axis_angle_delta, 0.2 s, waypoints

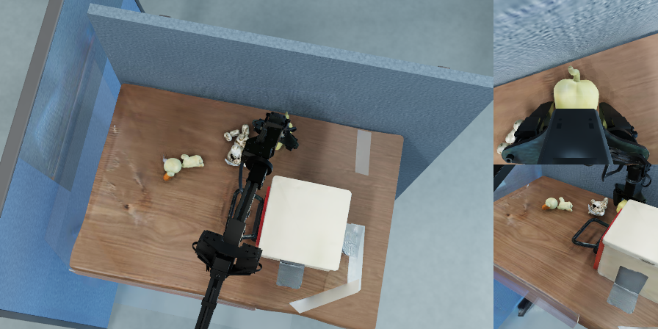R 521 -39 23, 28 -2 -96, -26 -96 -5, 52. Camera 100 -92 1372, 25 7 -97, 26 -97 0

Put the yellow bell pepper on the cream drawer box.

position: 0.2 0.0 0.4; rotation: 0.08 -0.56 0.83 0.4; gripper: 0.0
